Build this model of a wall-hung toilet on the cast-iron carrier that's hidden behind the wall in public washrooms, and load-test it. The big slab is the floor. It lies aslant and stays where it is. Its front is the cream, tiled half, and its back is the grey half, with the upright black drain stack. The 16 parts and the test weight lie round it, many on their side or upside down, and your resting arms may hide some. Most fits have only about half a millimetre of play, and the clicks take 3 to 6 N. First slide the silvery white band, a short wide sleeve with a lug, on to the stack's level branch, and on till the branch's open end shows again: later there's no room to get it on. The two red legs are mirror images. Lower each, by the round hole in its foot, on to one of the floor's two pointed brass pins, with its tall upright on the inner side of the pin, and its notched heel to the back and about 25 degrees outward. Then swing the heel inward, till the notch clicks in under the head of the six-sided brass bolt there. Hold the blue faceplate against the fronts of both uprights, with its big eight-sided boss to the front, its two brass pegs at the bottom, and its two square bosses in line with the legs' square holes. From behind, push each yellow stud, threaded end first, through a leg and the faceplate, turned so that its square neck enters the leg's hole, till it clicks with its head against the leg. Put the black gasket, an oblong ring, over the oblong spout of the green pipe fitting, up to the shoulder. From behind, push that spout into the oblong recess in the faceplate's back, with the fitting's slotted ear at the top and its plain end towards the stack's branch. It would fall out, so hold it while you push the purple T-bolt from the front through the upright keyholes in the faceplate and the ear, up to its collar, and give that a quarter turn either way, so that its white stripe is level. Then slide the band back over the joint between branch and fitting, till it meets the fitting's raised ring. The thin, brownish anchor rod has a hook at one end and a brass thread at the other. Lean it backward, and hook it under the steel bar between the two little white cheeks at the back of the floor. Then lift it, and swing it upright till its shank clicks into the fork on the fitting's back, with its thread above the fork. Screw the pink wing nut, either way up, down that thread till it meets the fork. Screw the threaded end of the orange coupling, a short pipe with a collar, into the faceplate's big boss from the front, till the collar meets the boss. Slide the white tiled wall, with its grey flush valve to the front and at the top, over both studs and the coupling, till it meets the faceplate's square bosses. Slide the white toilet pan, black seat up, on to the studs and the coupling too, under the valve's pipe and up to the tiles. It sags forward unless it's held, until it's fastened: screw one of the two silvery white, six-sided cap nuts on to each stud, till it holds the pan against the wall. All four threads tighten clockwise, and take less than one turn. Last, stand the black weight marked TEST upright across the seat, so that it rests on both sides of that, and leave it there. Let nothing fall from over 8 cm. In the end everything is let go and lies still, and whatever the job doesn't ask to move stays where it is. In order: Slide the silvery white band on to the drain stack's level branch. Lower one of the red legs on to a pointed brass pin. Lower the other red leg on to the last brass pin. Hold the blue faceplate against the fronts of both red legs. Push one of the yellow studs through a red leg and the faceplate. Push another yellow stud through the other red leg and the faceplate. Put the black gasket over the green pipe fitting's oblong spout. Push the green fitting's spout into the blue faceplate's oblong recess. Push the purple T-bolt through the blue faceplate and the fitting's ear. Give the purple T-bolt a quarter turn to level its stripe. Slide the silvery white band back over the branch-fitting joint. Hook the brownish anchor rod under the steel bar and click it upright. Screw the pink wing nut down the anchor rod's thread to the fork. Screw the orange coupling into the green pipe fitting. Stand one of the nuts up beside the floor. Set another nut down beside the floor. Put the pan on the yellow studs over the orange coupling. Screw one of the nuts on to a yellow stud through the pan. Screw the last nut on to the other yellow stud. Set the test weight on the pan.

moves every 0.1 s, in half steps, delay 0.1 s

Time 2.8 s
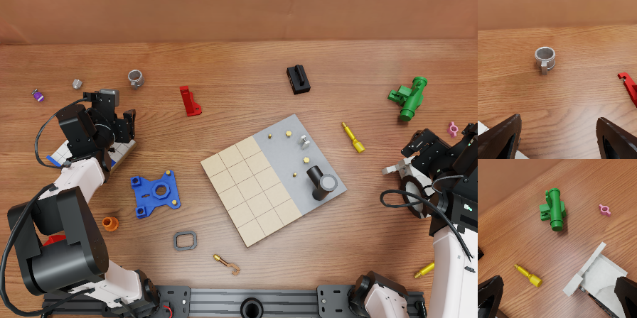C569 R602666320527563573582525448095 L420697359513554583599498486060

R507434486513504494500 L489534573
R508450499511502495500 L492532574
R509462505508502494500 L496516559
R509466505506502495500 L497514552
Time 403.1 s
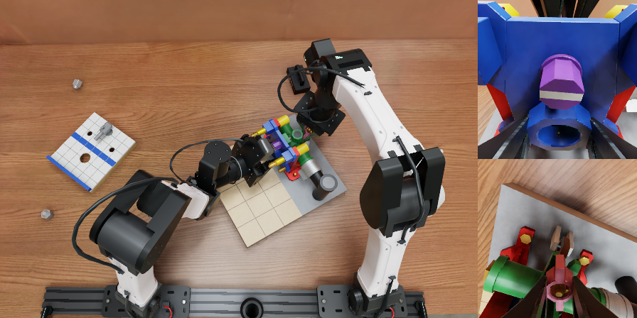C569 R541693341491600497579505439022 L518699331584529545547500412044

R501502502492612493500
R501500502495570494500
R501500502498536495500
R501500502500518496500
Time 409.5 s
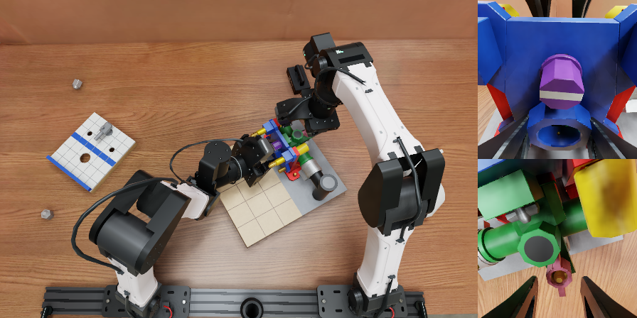C569 R538689342496600495484504599038 L518699331584529545547500412044

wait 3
R498500501502494499500
R497502499502488499500
R499502498504482498500
R499504498504480498500
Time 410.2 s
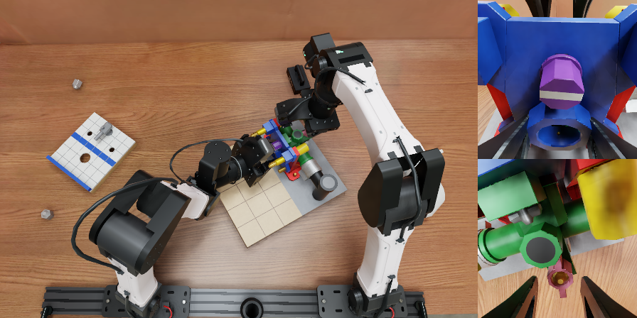C569 R538689342495600495483504598038 L518699331584529545547500412044

R500504496503478497500
R502506495503476497500
R501510493500480496500
R503514492500486496500
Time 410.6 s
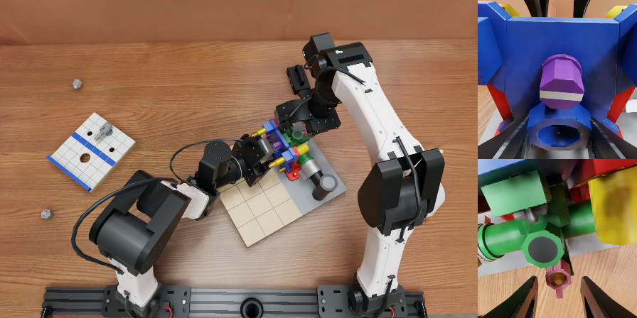C569 R538689342495600496474503597038 L518699331584529545547500412044

R503518492500492496500
R502520490500494496500
R502518490500494496500
R502516490500494496500
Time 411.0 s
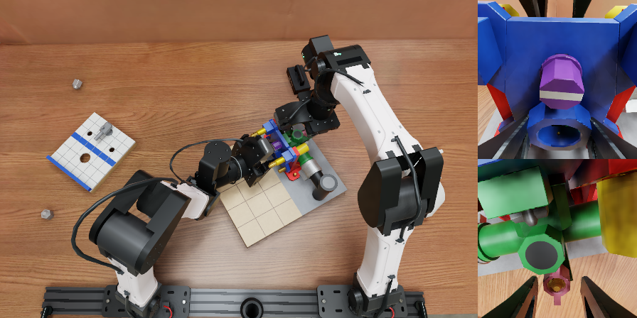C569 R538691342495600496472503596038 L518699331584529545547500412044

R505510491500496496500
R505506491500496496500
R505504491500496496500
R505504491500496496500
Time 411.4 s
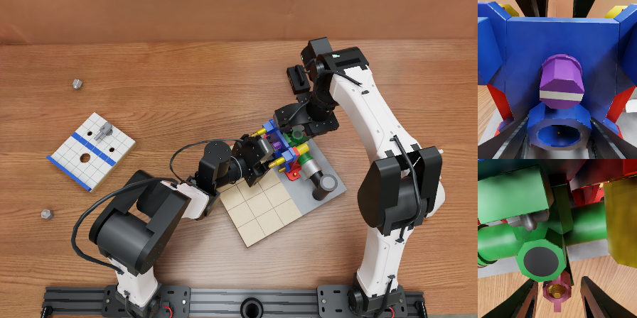C569 R538692342495600496471503596038 L518699331584529545547501412044

R505504491500496496500
R505504491500496496500
R504500494
R501496497
R502492499
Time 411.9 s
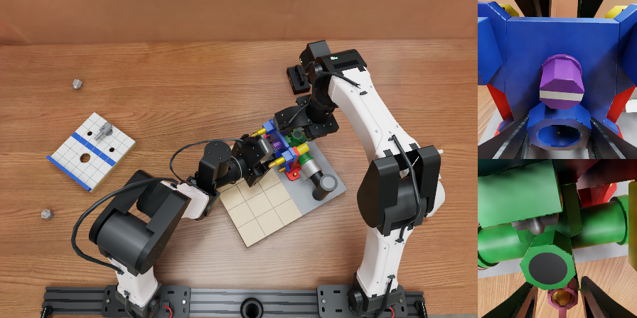C569 R538694341497600494470505595038 L518699331584529545547501412044

R500490500
R500490500
R500492500
R500496500
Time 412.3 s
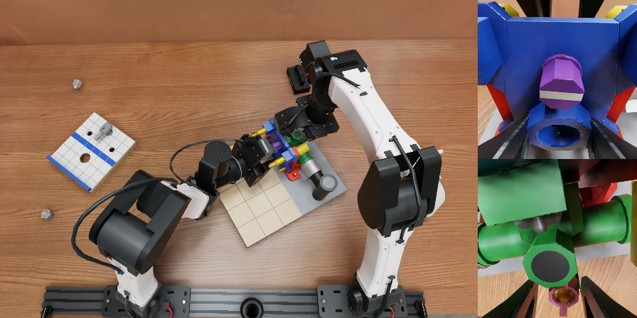C569 R538693341498600495470504595038 L518699331584529545547501412044

hold
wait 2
R502502504500500500495
R504502505500502500495
R505502506500502500494
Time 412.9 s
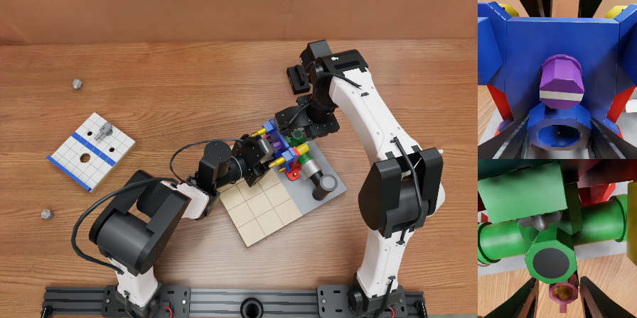C569 R538693341497600496470503595035 L518699331584529545547501412044

R505502506500502500494
R505502506500502500494
R505502506500502500495
R503502507
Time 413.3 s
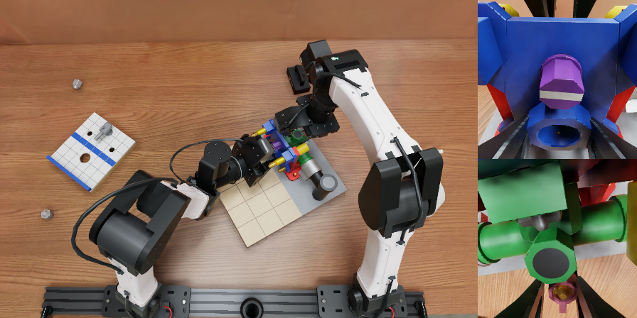C569 R538693341497600496470503595027 L518699331584529545547501412044

R502502505
R502502505
R502502504
R501500506500500500495
R501502506500500500495
R502504504500500500495
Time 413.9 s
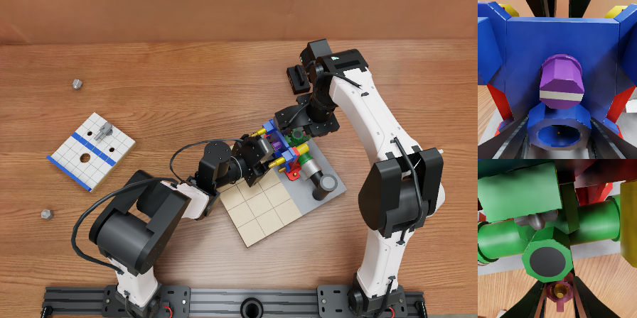C569 R538692341497600497470502595023 L518699331584529545547501412044

R503506501
R502504499
R502504499
R503504501498500501507
R503504501
R503504501
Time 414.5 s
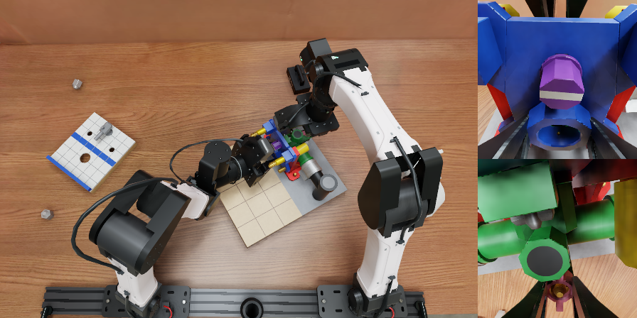C569 R538692342497600497469502595022 L518699331584529545547501412044

hold
hold
hold
hold
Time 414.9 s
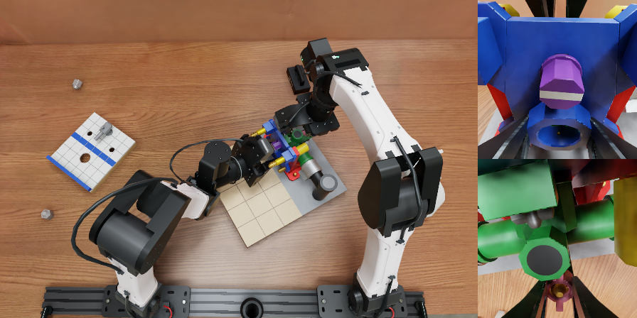C569 R538692342496600496469502595022 L518699331584529545547501412044

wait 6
R502504499
R500504500497540497500
R499504498495580498500
R499504498494614496500
R498504496492632497500
R496504495492640497500
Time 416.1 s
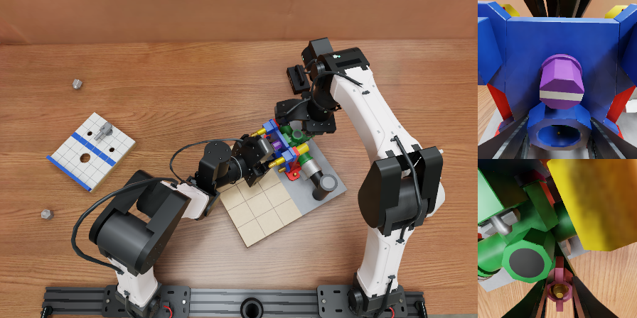C569 R539692342496600496502504600022 L518699331584529545547501412044

R498504495492644497500
R498504495492646497500
R498504495489648496500
R498504495492608497500
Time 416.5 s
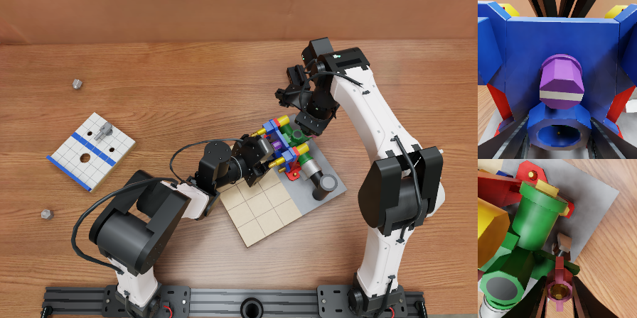C569 R539692343494600496564507576022 L518699331584529545547500412044

R498504495495568498500
R498504495497536497500
R499504492497520497500
R499504492497514499500
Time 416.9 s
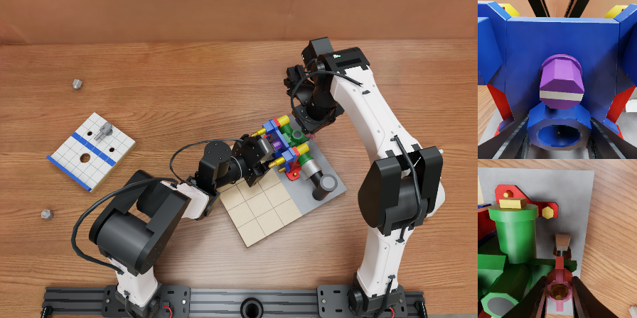C569 R540692343494600496586507551022 L518699331584529545547500412044

R497504493497510499500
R499504492497506499500
R499504492
R499504492
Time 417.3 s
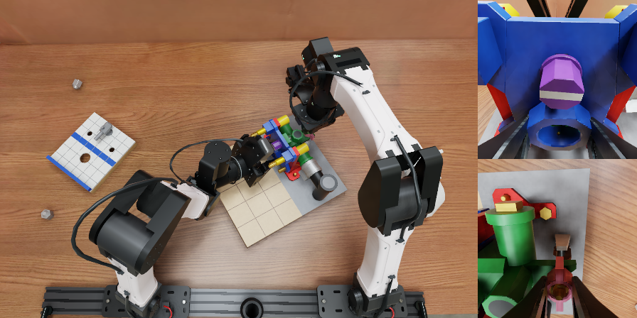C569 R540692343494600496589507546022 L518699331584529545547500412044

R499504492
R499504492
R499504492
R499504492
R498502495500498500490 L498502501
R497500497 L498504501
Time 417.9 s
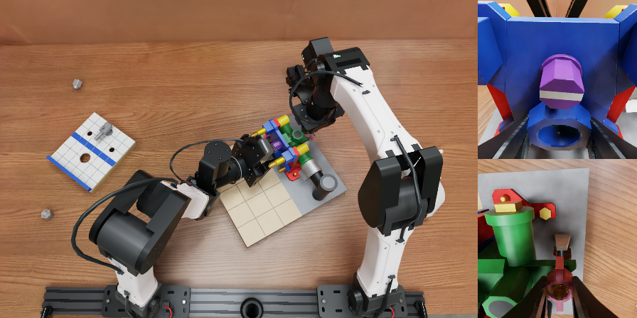C569 R540692343494600496589507545022 L518699331584529545547500412044

R497500497498500501514 L499504498
R497500497498500501507
R496498500 L499504498
R494490501 L497504499
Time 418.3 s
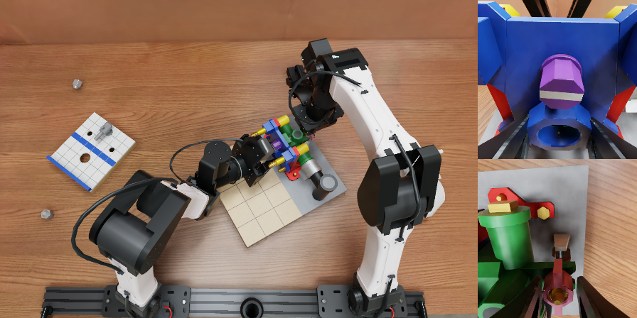C569 R540694343495600495589507544030 L518699331584529545547501412044

R493486503505496502500 L499504498
R493486503505496502500 L499504498
R495486502 L499504498
R496476502 L499504498498500501516
R499468503 L499504498498500501516
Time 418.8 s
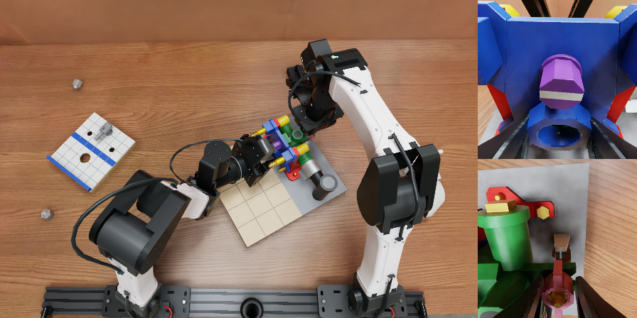C569 R540694343495600494589507544029 L518699331584529545547501412044

R499456507505498502500 L479498488498500501514
R498444514510498502500 L462502475
R496448520512498503500 L456502470495502504500
R495454518511498504506 L457512467492502506500
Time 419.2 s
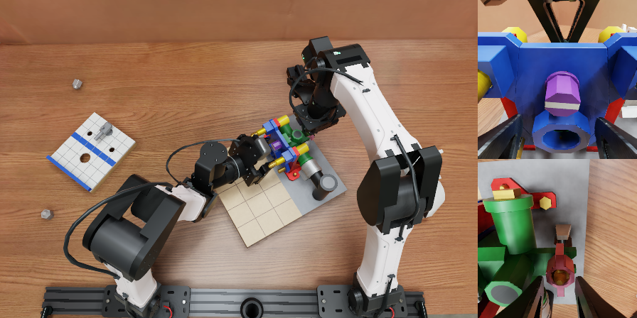C569 R541691342496600492589507544028 L516695331584525547548503412058

R496458515508498503506 L461520467490504507500
R495460518511498504500 L467526467490504507500
R495468518508498503500 L471528469490506507500
R495474513508498503500 L473532470487506506500
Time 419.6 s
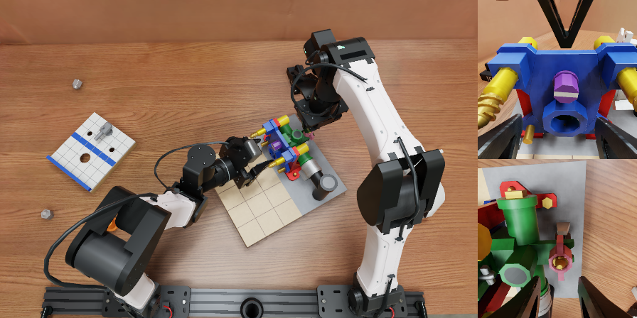C569 R541686342495600493589507544033 L511692329584524548549504413058

R496476515508498503500 L474530472487504506500
R495480513505498502500 L476530471487504506500
R496476515506498504500 L478530471487504506500
R497480517506498504500 L480530474487504506500
